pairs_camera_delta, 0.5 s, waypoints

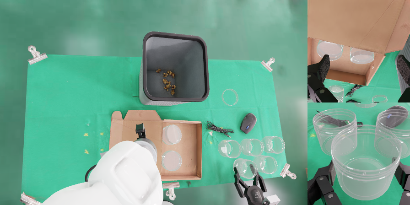R 409 293 883, -19 -88 44, 97 -10 23, 80. L -24 148 653, 2 12 99, -23 -97 12, 97. Camera 850, 21 -17 -96

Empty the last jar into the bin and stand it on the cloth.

R: position x=-2 y=+1 z=+10 rotation rx=+0.1 ry=+0.0 rz=+0.1 grip=+18 | L: position x=+0 y=+0 z=+0 rotation rx=+0.0 ry=+0.0 rz=+0.1 grip=+1
